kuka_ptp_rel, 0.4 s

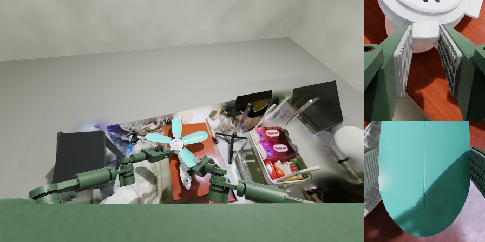R joints 119 -93 11 62 4 -54 -140, 486 -77 112, 44 20 -87, 61 -78 13, 71. L joints -106 -92 152 -39 21 2 -58, 588 68 87, 49 -55 -67, -57 -79 23, 22. Torso joints 14. Base. Camera 114 2 1005, 62 -1 -79, 0 -100 0

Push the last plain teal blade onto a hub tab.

R: PTP_REL {A1 1.39, A2 -1.57, A3 -0.11, A4 -2.50, A5 1.46, A6 0.72, A7 -0.55}
R: GRIP(68.6)
L: GRIP(8.1)
